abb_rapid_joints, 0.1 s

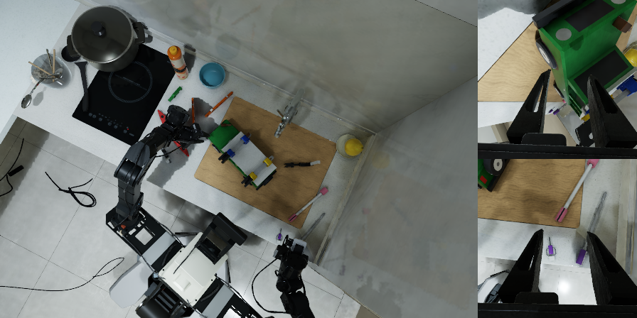R joints 50 59 -40 -1 -34 2, 297 -202 201, 67 25 -70, 34 -94 -1, 41. L joints 13 84 -52 0 -40 -69, 376 303 102, 45 -50 -74, 77 -20 60, 35. Camera 237 8 1458, 12 10 -99, 65 -76 1
T_ROB_R: MoveAbsJ [50.0,58.7,-39.6,-1.0,-34.1,1.5], vmax, fine, tool0;
T_ROB_R: g_MoveTo 41.1;
T_ROB_L: MoveAbsJ [13.2,83.7,-51.7,0.3,-40.4,-69.1], vmax, fine, tool0;
T_ROB_L: g_MoveTo 34.8;

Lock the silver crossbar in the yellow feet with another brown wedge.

T_ROB_R: g_MoveTo 41.4;
T_ROB_L: MoveAbsJ [13.8,84.7,-54.4,3.0,-40.4,-75.0], vmax, fine, tool0;
T_ROB_L: g_MoveTo 34.2;
